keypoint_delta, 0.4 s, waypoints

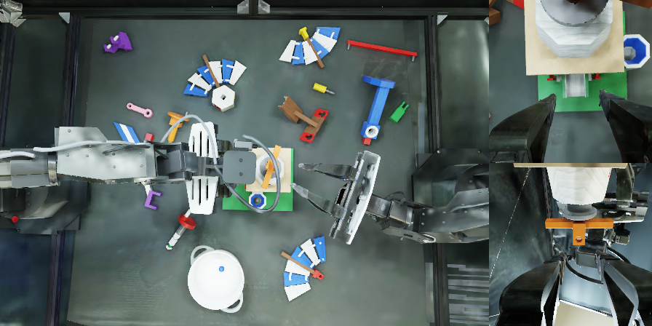R 84 488 22, -93 0 36, -36 0 -93, 27. L -34 581 39, 51 86 0, -1 1 -100, 42. Camera 694, -2 100 9, 100 2 0

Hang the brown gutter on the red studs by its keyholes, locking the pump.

R500500500502500504498500496 L490488501499501496498501505
